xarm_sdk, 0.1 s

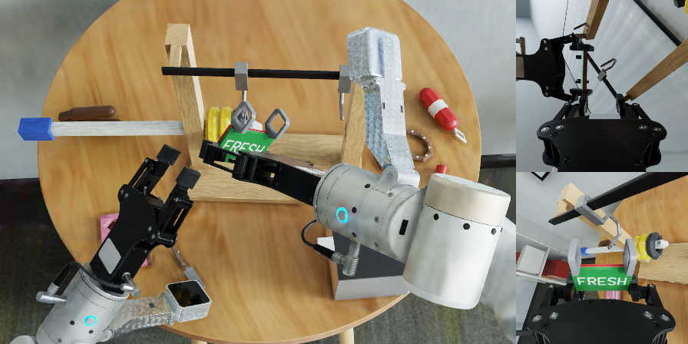R 493 43 229, 55 65 -52, 22 -72 -66, 58. L 482 108 214, 64 -55 54, 77 52 -38, 37. Camera 150 3 877, 45 3 -89, 2 -100 -2
right.set_servo_cartesian([493.0, 43.3, 229.1, -128.4, -32.9, -17.2])
right.set_gripper_position(704)
left.set_servo_cartesian([482.1, 108.3, 213.9, -34.9, 48.6, -83.4])
left.set_gripper_position(453)

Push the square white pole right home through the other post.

right.set_servo_cartesian([502.4, 20.0, 176.9, -138.0, -41.7, -18.4])
right.set_gripper_position(570)
left.set_servo_cartesian([497.9, 156.1, 183.4, -54.8, 42.5, -97.7])
left.set_gripper_position(464)
